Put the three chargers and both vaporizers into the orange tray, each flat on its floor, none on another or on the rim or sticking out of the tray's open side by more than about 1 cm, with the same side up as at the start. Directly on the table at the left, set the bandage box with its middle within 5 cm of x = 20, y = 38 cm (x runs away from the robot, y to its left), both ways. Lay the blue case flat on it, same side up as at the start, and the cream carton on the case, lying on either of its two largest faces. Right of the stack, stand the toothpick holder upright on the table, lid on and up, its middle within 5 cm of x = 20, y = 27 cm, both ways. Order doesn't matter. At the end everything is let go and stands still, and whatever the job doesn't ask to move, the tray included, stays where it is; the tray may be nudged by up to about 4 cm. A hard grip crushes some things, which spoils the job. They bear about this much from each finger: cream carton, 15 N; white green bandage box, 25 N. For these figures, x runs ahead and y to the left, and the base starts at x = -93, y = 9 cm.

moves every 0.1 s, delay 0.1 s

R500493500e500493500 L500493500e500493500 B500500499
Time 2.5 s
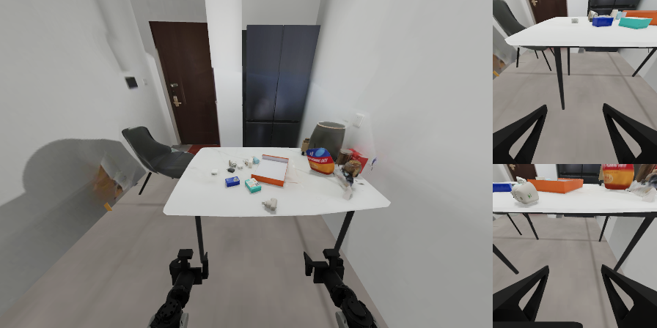C531 R574656330499534594600499502089e572647170 L448657327496537593600501503089e458647169 E500531

R501487499e499486499 L500487499e500485499
R501482499e499479499 L500481499e500479499
R501479499e499477499 L500479499e501477499
R501478500e499477500 L500478499e501477499
R501478500e499477500 L500478499e500477499
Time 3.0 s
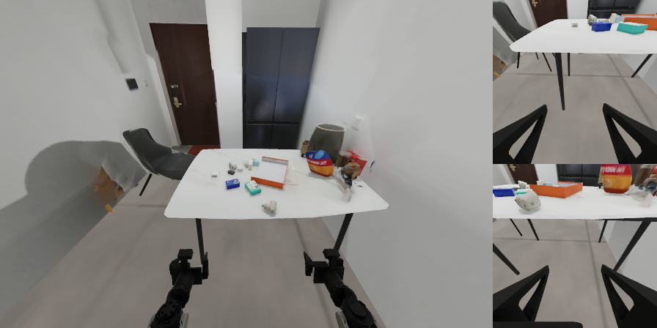C531 R572653324499534594600499501089e570644165 L446654322497537593600501503089e456644164 E500531

R500478500e499477500 L500478499e500477500
R500479499e499477499 L500478499e500477499
R501479499e499477499 L500478500e500477500
R501478500e500477500 L500478500e500477500
R501478500e500477500 L500478499e501477499
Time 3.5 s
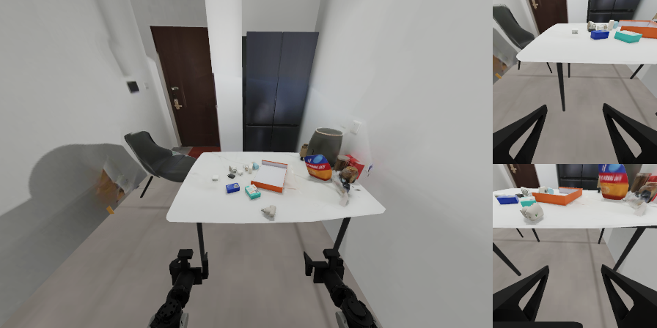C531 R572655328499534594600499501089e570646169 L446656327497537593600501503089e456646168 E500531

R501478500e499477500 L500478499e501477499
R501478499e499477500 L500478499e500477499
R500478499e499477500 L499478499e500477499
R500478500e500477500 L500478499e500477499
R501479500e500477500 L500478499e500477499
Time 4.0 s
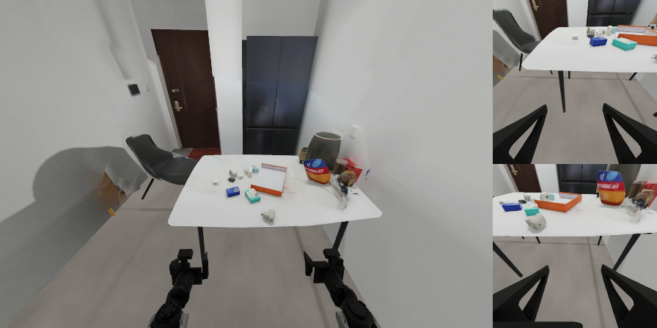C530 R574653329499534594600499502089e572644170 L448654327497537593600501503089e459645168 E500531

R501479500e499477500 L500478499e500477500
R501479500e499477500 L500478500e501477500
R501478499e499477500 L500478500e501477500
R501478499e499477500 L500478499e500476499
R501479500e500477500 L500478499e500476499
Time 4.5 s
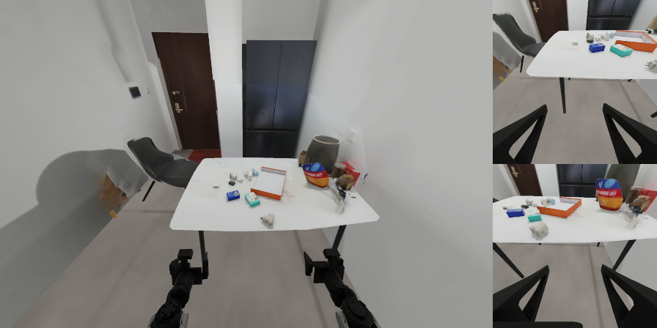C531 R576655328499534594600499501089e574646168 L450656326497537593600501503089e460646168 E500531

R500478500e500477500 L500478499e500476499
R501479500e499477500 L500478499e500477499
R501479499e499477500 L500478499e500477499
R500479499e499477500 L500478499e501477500
R500479500e500477500 L500478499e501477500
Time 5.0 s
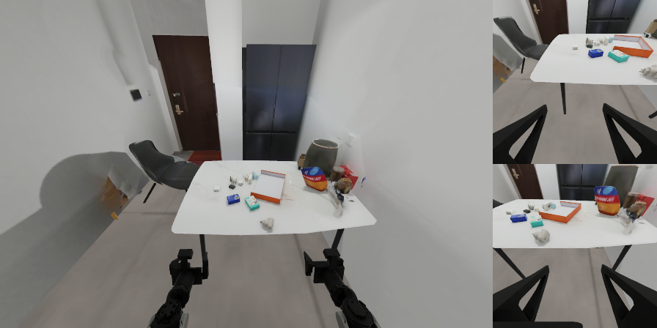C531 R574649326499534594600499502089e572641166 L448651324497537593600501503089e458641165 E500531

R501478500e500477500 L500478500e500477500
R501479500e499477500 L500478500e500477500
R501479500e499477500 L500477500e500477500
R500479499e499477500 L500477499e500477499
R500478499e500477499 L499478499e500477499
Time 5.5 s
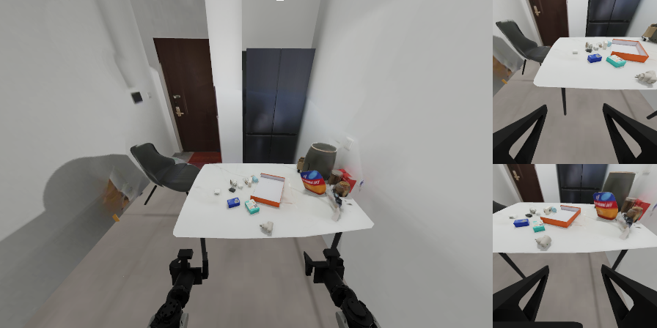C531 R573655327500534594600499501089e570646168 L447656326497537593600501503089e456646167 E500531

R501479500e500477500 L500478499e500477500
R501478500e499477500 L500477500e500477500
R501479500e499476500 L500477500e500477500
R501479499e499476500 L500478500e500477500
R501478499e499477500 L500478499e500477499
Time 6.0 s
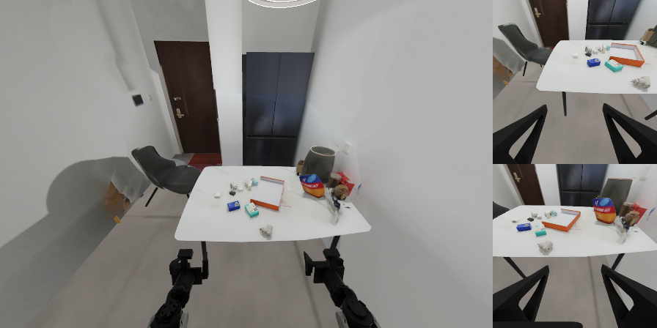C531 R575655330499534594600499501089e573647170 L449657328497537593600501503089e459647169 E500531

R500479500e499477500 L500478499e500477499
R500479500e500477500 L500478499e501477499
R501479500e500477500 L500478500e501477500
R501479499e499477500 L500478500e500477500
R501478499e499477500 L500477500e500477500
